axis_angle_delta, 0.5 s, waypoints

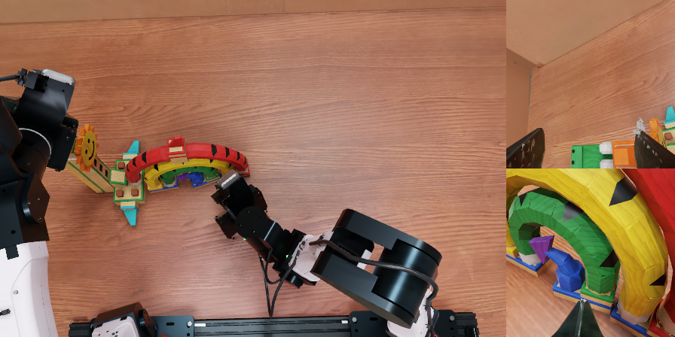R 279 98 68, 73 58 -36, 62 -79 0, 0. L 316 333 355, 79 21 -57, -14 -85 -51, 55. Camera 19 24 908, 34 1 -94, -2 -100 -1

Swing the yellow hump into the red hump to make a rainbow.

right position: -0.9 4.3 -1.0; rotation: 0.25 -0.44 -0.86 11.9
left position: 0.0 0.0 0.0; rotation: 0.32 0.50 -0.80 0.1
